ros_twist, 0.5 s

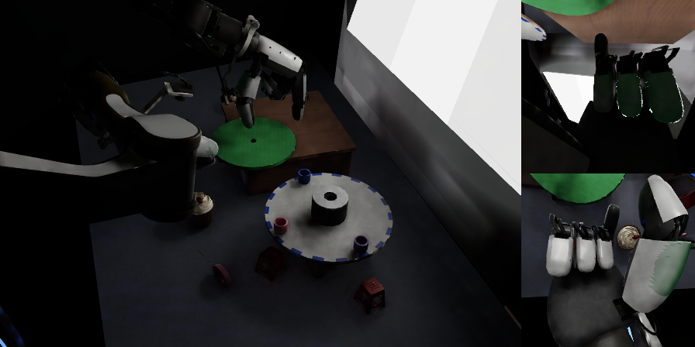R 363 92 122, 75 -56 -36, -1 -55 83, 34, tips 30 103 70, 32 44 75, 19 75 5, 35 73 -7, 50 72 -24. L 509 169 120, 4 -77 -64, 98 15 -12, 83, tips 35 -133 66, 37 -24 72, 19 -76 8, 34 -74 -5, 46 -74 -24. Camera 222 -608 667, 25 73 -64, 95 -32 0

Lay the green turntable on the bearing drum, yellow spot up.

right_twist: {linear: {x: 0.018, y: 0.104, z: -0.062}, angular: {x: -0.72, y: -0.05, z: 0.74}}
right_gripper: {position: 0.042}
right_thumb: {thumb_x: 0.000, thumb_y: 0.000, thumb_z: 0.000}
right_index: {index_x: 0.000, index_y: -0.002, index_z: 0.001}
right_middle: {middle_x: 0.000, middle_y: 0.000, middle_z: 0.000}
right_ring: {ring_x: 0.000, ring_y: 0.000, ring_z: 0.000}
right_little: {little_x: 0.000, little_y: 0.000, little_z: 0.000}
left_twist: {linear: {x: -0.001, y: 0.001, z: 0.000}, angular: {x: 0.00, y: 0.00, z: 0.00}}
left_gripper: {position: 0.088}
left_thumb: {thumb_x: 0.000, thumb_y: 0.000, thumb_z: 0.000}
left_index: {index_x: 0.000, index_y: 0.000, index_z: 0.000}
left_middle: {middle_x: 0.000, middle_y: 0.000, middle_z: 0.000}
left_ring: {ring_x: 0.000, ring_y: 0.000, ring_z: 0.000}
left_little: {little_x: 0.000, little_y: 0.000, little_z: 0.000}
